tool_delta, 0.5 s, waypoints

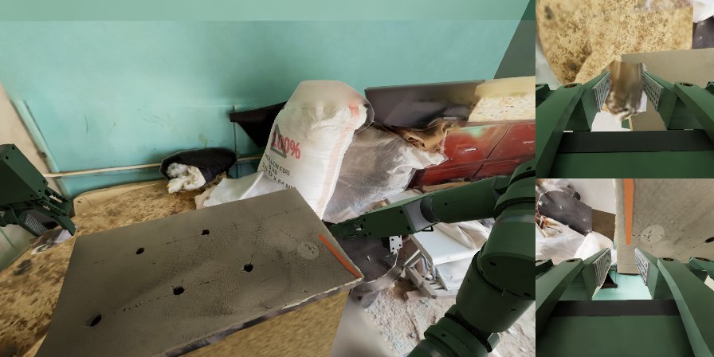R 166 389 400, -28 74 61, -90 0 -43, 38. L -448 393 392, -1 97 24, 97 -4 24, 45. Base. Camera 942, 0 55 83, 100 0 0

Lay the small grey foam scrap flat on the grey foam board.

R500500500500500500499 L466605496501497514481 B500500499
